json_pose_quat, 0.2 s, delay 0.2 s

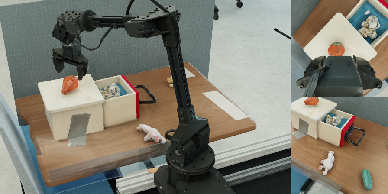R 353 174 170, 24 -3 -97, -66 -74 -15, 55. Camera -651 341 725, 79 -29 -53, -34 -94 1
{"arm": {"position": [0.353, 0.174, 0.170], "rotation": [0.033, -0.924, 0.362, -0.119], "gripper": 0.055}}

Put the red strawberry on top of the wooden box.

{"arm": {"position": [0.324, 0.164, 0.194], "rotation": [0.041, -0.925, 0.358, -0.119], "gripper": 0.056}}
